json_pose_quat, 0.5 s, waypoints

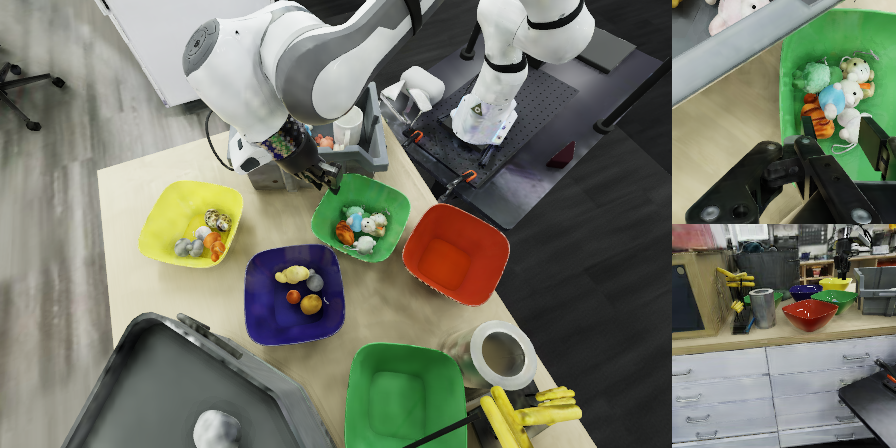R 589 -48 159, -32 23 -92, -28 90 33, 38. Camera 818 226 703, -30 -32 -90, -73 69 0
{"arm": {"position": [0.589, -0.048, 0.159], "rotation": [0.138, 0.168, -0.965, -0.145], "gripper": 0.038}}

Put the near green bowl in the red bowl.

{"arm": {"position": [0.611, -0.078, 0.132], "rotation": [0.159, 0.192, -0.957, -0.151]}}
